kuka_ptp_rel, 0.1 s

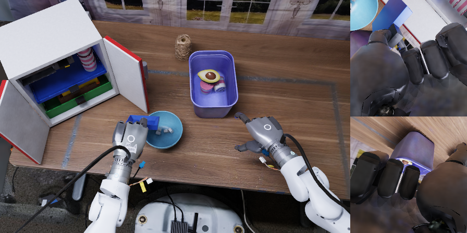R joints -74 -66 -12 -139 -36 -20 12, 459 -116 163, 29 25 -92, -95 -5 -31, 91, tips -71 -111 235, -70 -219 234, -22 -139 132, -6 -145 127, 10 -152 120. L joints 99 42 7 -152 95 29 -17, 408 208 231, 57 15 -81, 80 11 59, 12, tips -48 158 219, -49 180 220, -24 151 121, -4 154 117, 18 153 117. Camera 25 59 1118, 44 5 -90, 11 -99 0

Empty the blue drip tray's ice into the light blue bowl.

R: GRIP(93.6)
L: PTP_REL {A1 0.82, A2 -0.43, A3 -0.16, A4 0.73, A5 0.48, A6 0.81, A7 1.32}
L: GRIP(0.0)
